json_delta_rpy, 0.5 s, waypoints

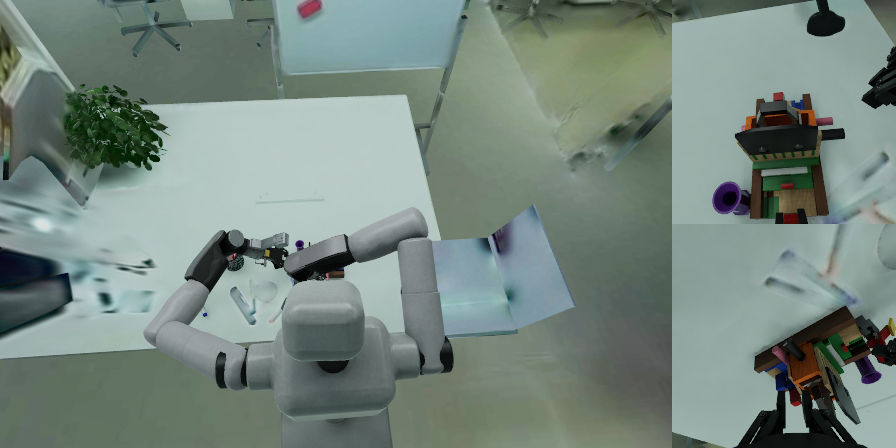R 345 38 158, 33 -14 -93, 59 80 9, 15. L 441 135 85, 7 -67 -74, -99 3 -12, 14. Camera -170 4 1345, 51 -3 -86, -6 -100 0

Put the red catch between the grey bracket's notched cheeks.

{"right": {"position": {"x": 0.2, "y": -0.2, "z": 0.1}, "grip": 0.23}, "left": {"position": {"x": 4.1, "y": 1.0, "z": -3.5}, "rotation": {"roll": 0.4, "pitch": 6.0, "yaw": -0.1}, "grip": 0.00}}
